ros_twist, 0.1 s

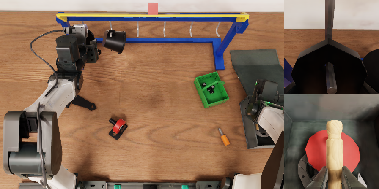R 238 -444 70, 2 -70 -71, -100 -3 0, 16. L 508 228 158, 87 -9 -48, -6 -100 7, 58. Camera 42 35 898, 34 -1 -94, 0 -100 0

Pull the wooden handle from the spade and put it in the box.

right_twist: {linear: {x: 0.000, y: 0.000, z: 0.000}, angular: {x: 0.00, y: 0.00, z: 0.00}}
right_gripper: {position: 0.002}
left_twist: {linear: {x: 0.007, y: 0.001, z: -0.005}, angular: {x: 0.00, y: 0.00, z: 0.00}}
left_gripper: {position: 0.017}
